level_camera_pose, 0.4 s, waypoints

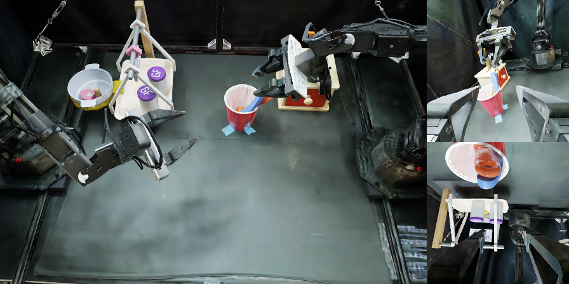R 104 591 521, -69 72 8, -5 6 -100, 43. L -54 584 395, 87 3 49, 46 33 -82, 54. Camera 812, 0 85 52, 100 0 0
R526648380431572508495506400043 L487646349587503549546533418054

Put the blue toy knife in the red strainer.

R531644380431572508494506400044
